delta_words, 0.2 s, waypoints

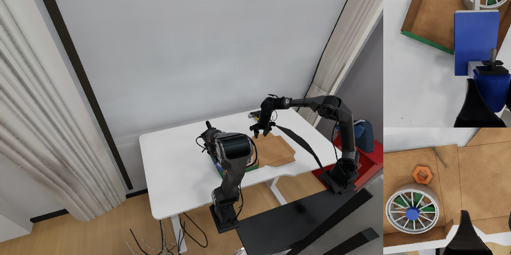R 391 813 791, 5 100 -1, 98 -4 21, 46. L 131 802 620, 26 94 20, 68 -3 -73, 34. Camera 961, 0 69 73, 100 1 0

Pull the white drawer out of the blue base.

R right 75 up 39 away 57 tipaway 2 cw 25 tipleft 3 L right 95 up 9 away 67 tipnear 1 ccw 1 tipleft 1 close 14
